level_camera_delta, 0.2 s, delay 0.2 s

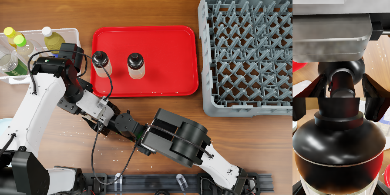R -211 838 225, -87 18 46, 46 0 89, 62. L -221 760 228, -1 100 -3, -46 -3 -89, 42. Camera 889, -2 95 31, 100 2 0

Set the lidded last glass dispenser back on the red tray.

R501487501501501501459 L449456466520412495548
